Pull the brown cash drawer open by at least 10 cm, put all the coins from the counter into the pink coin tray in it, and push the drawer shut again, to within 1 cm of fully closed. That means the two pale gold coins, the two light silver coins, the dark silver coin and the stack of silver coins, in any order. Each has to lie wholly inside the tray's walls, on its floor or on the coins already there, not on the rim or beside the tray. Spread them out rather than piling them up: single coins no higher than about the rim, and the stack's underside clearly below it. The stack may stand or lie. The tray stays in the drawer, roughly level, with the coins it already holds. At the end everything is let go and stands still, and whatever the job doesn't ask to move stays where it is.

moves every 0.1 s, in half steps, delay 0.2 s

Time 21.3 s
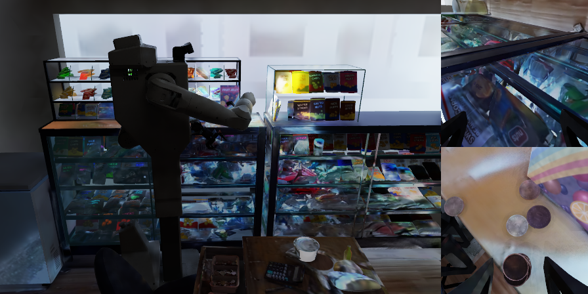C520 R518654792452582531564509576048e522618669 L503686770575566510435575492089e359663732

R498508500
R498506500
R498504502
hold
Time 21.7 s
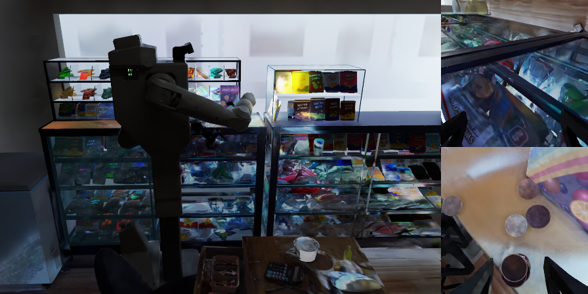C520 R518655792452582531564509576047e522618669 L503686770575566510435575492089e359663732

R498502500500500500495
R498502500500500500495
R500502500500500500492
R500502500500500500492
R500500500500500500492
R500500500500500500492
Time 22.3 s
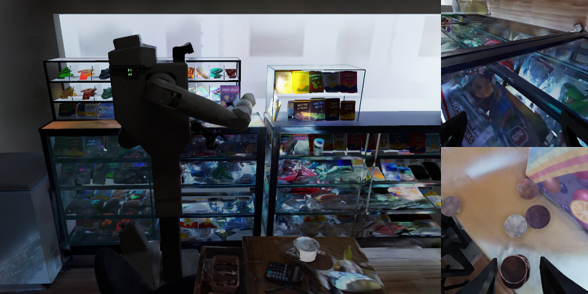C520 R518655792452582531564509576035e522618669 L503686770575566510435575492089e359663732

R500488500500500500492
R500476500500500500492
R502462498500500500492
R500452498500500500492
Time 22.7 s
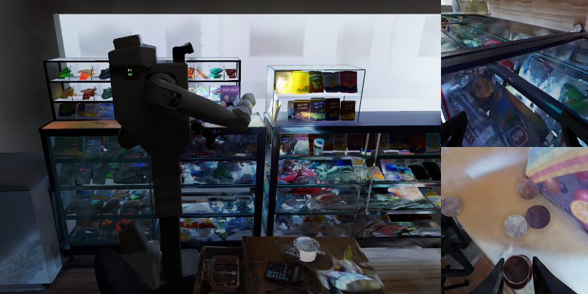C520 R518654792452582531564509576024e522618669 L503686770575566510435575492089e359663732

R502460500500500500495
R504476501502500500495
R502494498500500500506
Re506490497
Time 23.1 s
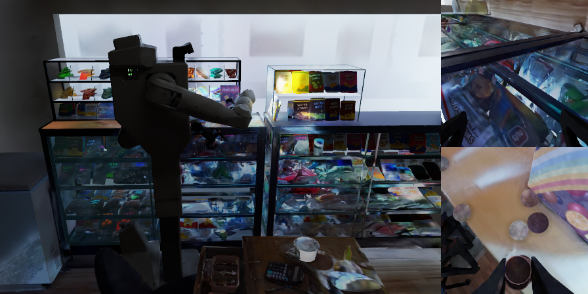C520 R518648792452582532564508576023e523616669 L503686770575566510435575492089e359663732

hold
hold
R506496499
hold
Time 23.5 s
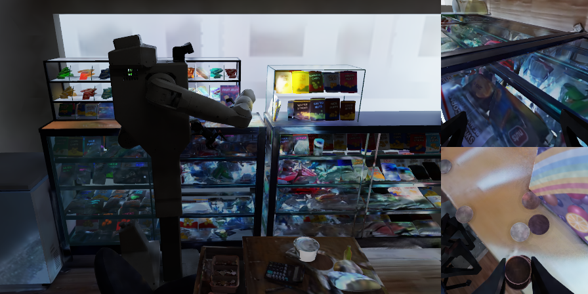C520 R517649792451581531564510576023e523615669 L503686770575566510435575492089e359663732

R501490476
R500480452
R503478432
R508478424500504500500
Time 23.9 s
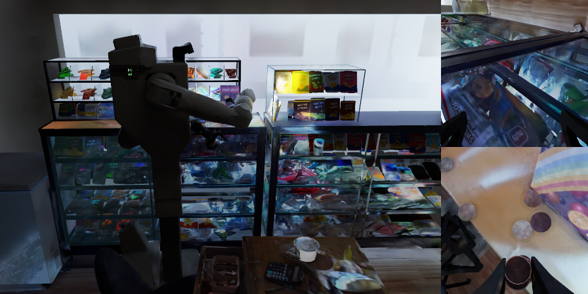C520 R516647788451582531564509577023e524615664 L503686770575566510435575492089e359663732

R506480424500506500500
R502492424500514502500
R502504426500522502500
R502510424500526502500
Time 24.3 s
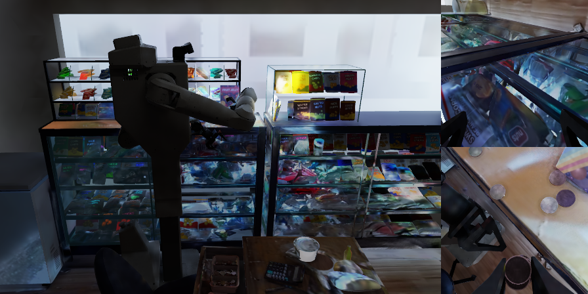C520 R518642774454582533567509573023e526615649 L503686770575566510435575492089e359663732

R498520421500526502500
R498520421500528502500
R498520425499526504500
R498522425499526504500
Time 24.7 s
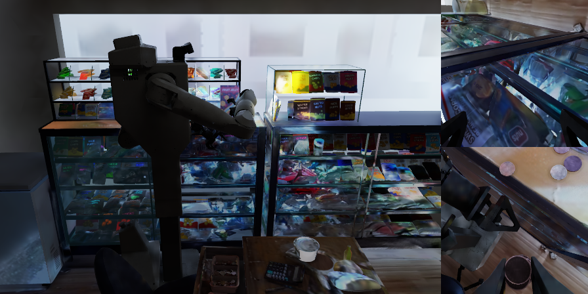C520 R518644758462582542581508557023e523621630 L503686770575566510435575492089e359663732

R498526425500528502500e466524409
R495530427499528504500e463522410
R500530425498526502500
R497536427500526502500
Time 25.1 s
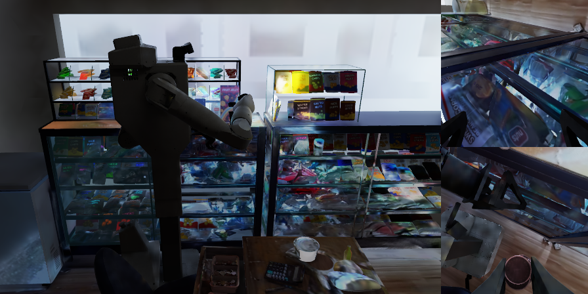C520 R519648744471582550591508540023e517624612 L503686770575566510435575492089e359663732

R498534425500524502500
R504534426498524502500e473470412
R505534428498524502500e466478419
R503532430498522500500
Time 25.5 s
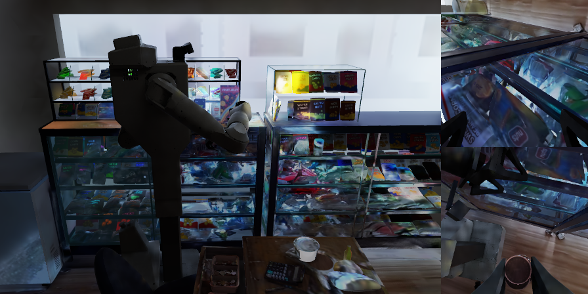C520 R519654733478581554596509525023e511623598 L503686770575566510435575492089e359663732

R499540431500524500500
R493548432499526504500
R487554432499526506500e442502432
R493548432499528504500e444496434
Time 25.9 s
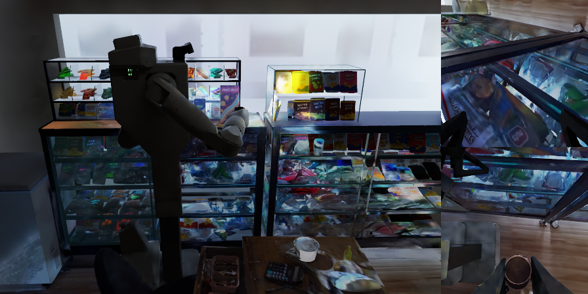C520 R520661718491581557600507506023e501622582 L503686770575566510435575492089e359663732

R495544433498530502500
R494542435500530502500
R484550435499528504500
R480554435499528506500e445484446
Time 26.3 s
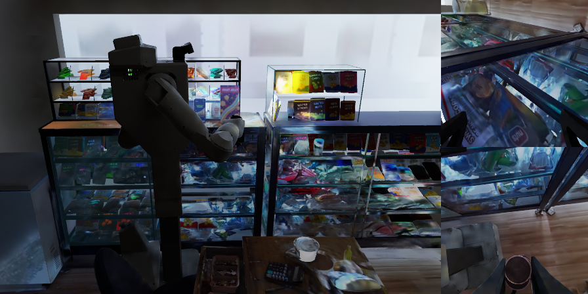C520 R521669706504582557599507485023e490622570 L503686770575566510435575492089e359663732

R482552435499528506500e450474447
R494538435500526502500
R502534438500528498500
R492544436500526502500
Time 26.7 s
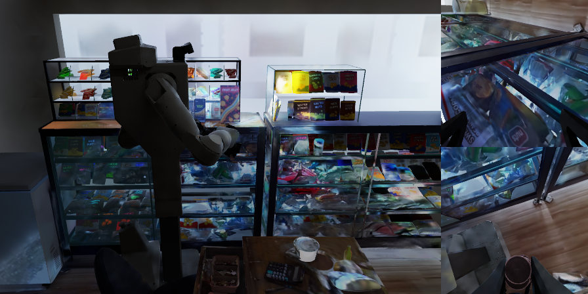C520 R519677695511582556594509468023e480620562 L503686770575566510435575492089e359663732

R478552437499524506500
R480550435499524504500
R484548435500526502500
R482548435499524504500
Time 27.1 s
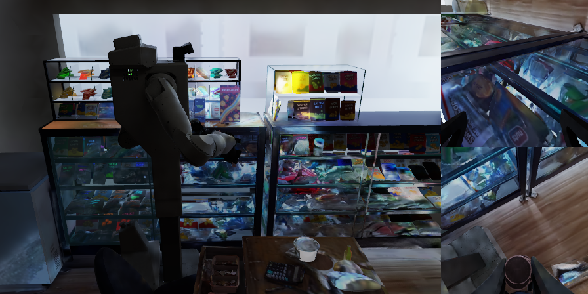C520 R519684683523581553587507451023e470617555 L503686770575566510435575492089e359663732

R480548437499522504500
R482548435500524502500
R484548435500524502500
R483550433499522504500
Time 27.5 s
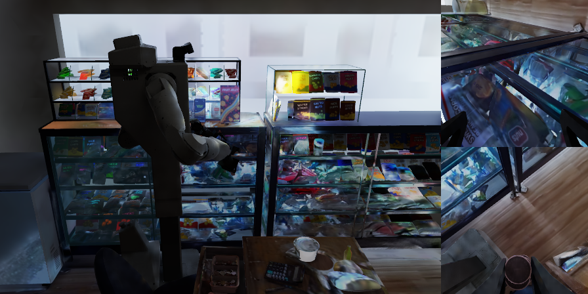C520 R518692671532581550578508438023e462613550 L503686770575566510435575492089e359663732

R483550433497522504500
R485550433498522502500
R482550435500522502500
R480550435499524504500
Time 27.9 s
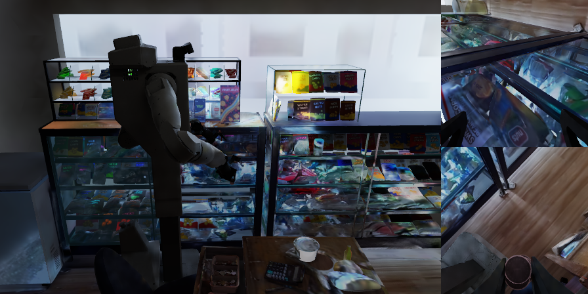C520 R516700659539581544567508426023e456609546 L503686770575566510435575492089e359663732

R482548435499524504500
R482548435500524502500
R483548433498526502500
R481548433497526504500
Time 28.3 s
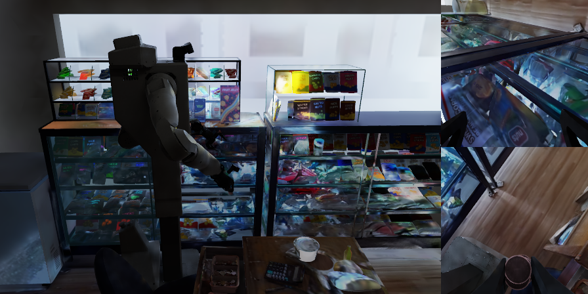C520 R514710646546581537552509415023e452606544 L503686770575566510435575492089e359663732

R482548437500524502500
R482548437500526502500
R480548435498526502500
R480548437500524502500
